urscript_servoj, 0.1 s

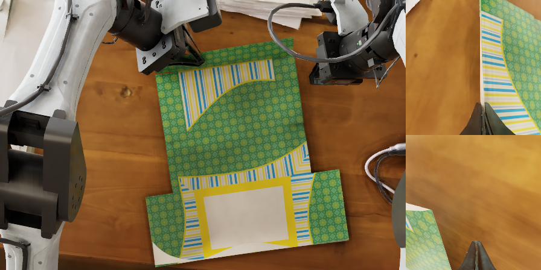R joints 3 135 110 -72 -28 -11, 425 -133 38, -12 46 -88, 17 -87 -47, 0. L joints -8 139 118 -73 44 63, 436 47 66, -15 -68 -71, -90 -20 38, 2. Camera 153 21 951, 19 1 -98, 5 -100 0
servoj([0.0449, 2.3484, 1.9240, -1.2538, -0.4815, -0.1838]) # right
rq_move(255) # right
servoj([-0.1462, 2.4290, 2.0663, -1.2713, 0.7695, 1.0926]) # left
rq_move(249) # left

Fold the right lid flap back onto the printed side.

servoj([0.0746, 2.3295, 1.8881, -1.2158, -0.4845, -0.1502]) # right
rq_move(255) # left
